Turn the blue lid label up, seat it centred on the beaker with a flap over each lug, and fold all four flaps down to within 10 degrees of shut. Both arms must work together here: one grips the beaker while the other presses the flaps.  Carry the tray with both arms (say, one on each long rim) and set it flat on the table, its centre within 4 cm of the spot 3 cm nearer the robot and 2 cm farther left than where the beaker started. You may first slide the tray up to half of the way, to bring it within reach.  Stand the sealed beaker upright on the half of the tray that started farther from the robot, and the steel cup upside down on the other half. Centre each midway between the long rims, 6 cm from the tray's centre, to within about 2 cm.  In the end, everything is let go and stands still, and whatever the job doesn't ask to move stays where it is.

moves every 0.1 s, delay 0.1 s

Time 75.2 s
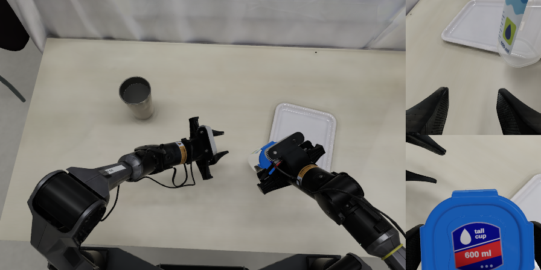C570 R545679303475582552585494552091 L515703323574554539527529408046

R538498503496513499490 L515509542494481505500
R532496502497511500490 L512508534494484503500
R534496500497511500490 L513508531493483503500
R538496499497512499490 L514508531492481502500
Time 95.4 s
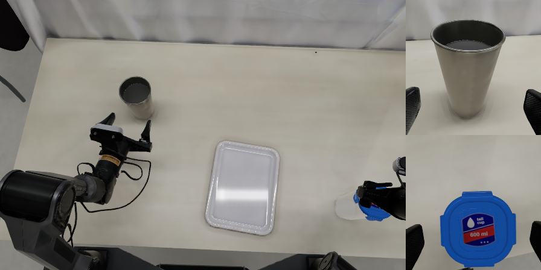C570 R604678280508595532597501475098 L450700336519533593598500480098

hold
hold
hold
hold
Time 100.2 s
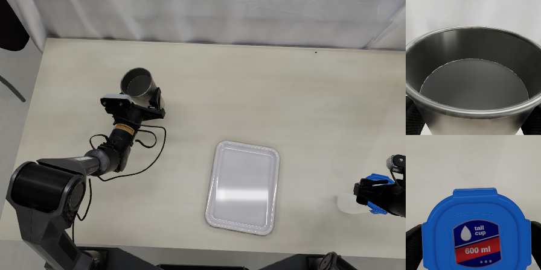C570 R601680285505594534598502481091 L461691355522525594595474484079

R483491523499490499490 L517478487499495475490
R483492523499490499490 L517478487499495475490
R482492523500490498490 L517479486498495475490
R481492523501490498490 L516479486498496475490
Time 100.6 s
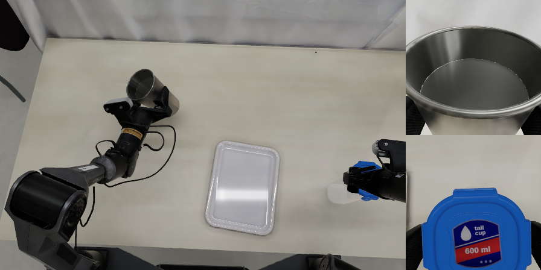C570 R595679292499595531600503494091 L468685351524522595585448490079

R480492522501490498490 L515479485498496474490
R480492523502491498490 L514481485498496474490
R479492522502491498490 L514481484497496475490
R478492522503491498490 L513481484498496475490
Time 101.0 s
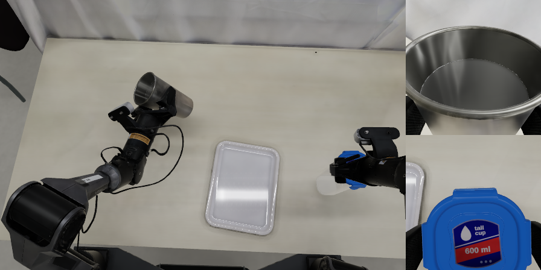C570 R588679298496595530600503504091 L473681347526519595570429495079

R477492520503491498490 L512481483497496475490
R476492520503491498490 L511482483497497475490
R475492518503492498490 L510482483497497475490
R474493518503492498490 L510483483496497475490
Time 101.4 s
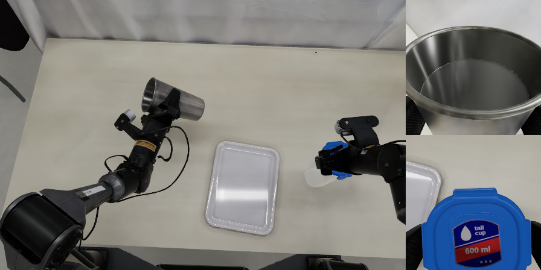C570 R580679303493595529599503514091 L479677341528517594549413501079

R474493516503492499490 L510484482496497475490
R473493516503492499490 L509484482496498475490
R472493514503492499490 L508485482495498475490
R472493513503492499490 L507485482495498475490
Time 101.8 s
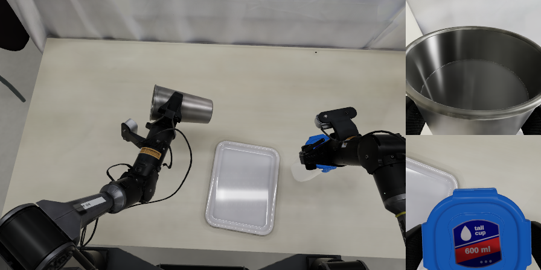C570 R569679308490595528597503525091 L483673335531515594520403509079

R472493512503492499490 L507486481495498475490
R471493511503492499490 L507488481494498475490
R470493510504493499490 L506488481494498476490
R470493509504493499490 L505487481494498476490
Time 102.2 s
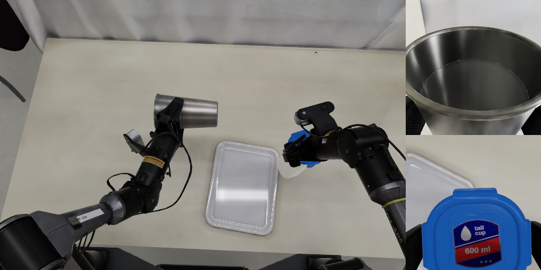C570 R560679310488596527595502533091 L487670330533514593496401517079

R470493508504493499490 L504488481493498476490
R470493507504493500490 L503489481493498476490
R470494506504493500490 L503491481492498476490
R470494505504493500490 L503492481492498476490
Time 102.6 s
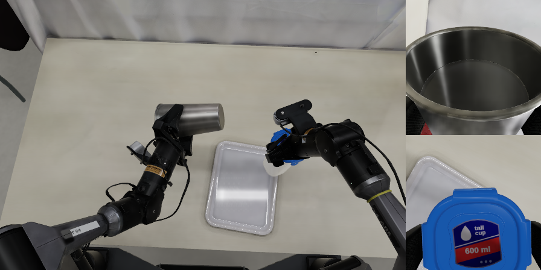C570 R549680311486595526591502541091 L489667323536514592468409526079

R469494504504492500490 L502492481492498476490
R469495503504493500490 L502492482492498476490
R469497502504493500490 L501492482492498476490
R471499501504494500490 L500492483492498477490
